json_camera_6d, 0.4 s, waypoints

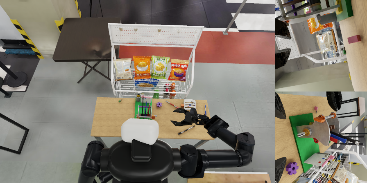R 262 192 1281, -83 -5 56, 36 -81 46, 80. L -50 219 1261, -17 -88 45, -95 3 -31, 25. Camera 1347, 1 -50 -86
{"right": {"position": [0.262, 0.192, 1.281], "rotation": [-0.430, -0.582, -0.690, 0.356, -0.812, 0.463], "gripper": 0.080}, "left": {"position": [-0.050, 0.219, 1.261], "rotation": [-0.258, 0.479, 0.839, -0.951, 0.026, -0.307], "gripper": 0.025}}

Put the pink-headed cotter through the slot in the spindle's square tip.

{"right": {"position": [0.262, 0.192, 1.281], "rotation": [-0.430, -0.582, -0.690, 0.356, -0.812, 0.463], "gripper": 0.080}, "left": {"position": [-0.059, 0.340, 1.335], "rotation": [0.068, 0.725, 0.685, -0.974, 0.197, -0.113], "gripper": 0.026}}
